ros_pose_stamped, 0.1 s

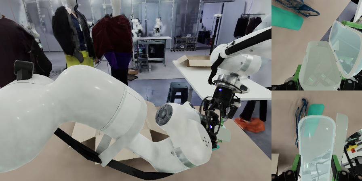R 463 -353 126, -46 35 -82, -80 -57 20, 58. L 390 -344 130, 39 -74 -54, 64 -21 74, 58. Camera -103 -29 558, 90 4 -43, 3 -100 -3
right_pose: {position: {x: 0.4627, y: -0.3531, z: 0.1263}, orientation: {x: -0.833, y: 0.464, z: 0.299, w: 0.046}}
right_gripper: {position: 0.0582}
left_pose: {position: {x: 0.3901, y: -0.3444, z: 0.1299}, orientation: {x: 0.778, y: 0.408, z: -0.002, w: 0.478}}
left_gripper: {position: 0.0585}

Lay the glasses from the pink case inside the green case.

right_pose: {position: {x: 0.4616, y: -0.3551, z: 0.1284}, orientation: {x: -0.833, y: 0.464, z: 0.299, w: 0.044}}
right_gripper: {position: 0.0192}
left_pose: {position: {x: 0.3922, y: -0.3443, z: 0.1291}, orientation: {x: 0.778, y: 0.409, z: -0.003, w: 0.477}}
left_gripper: {position: 0.0185}
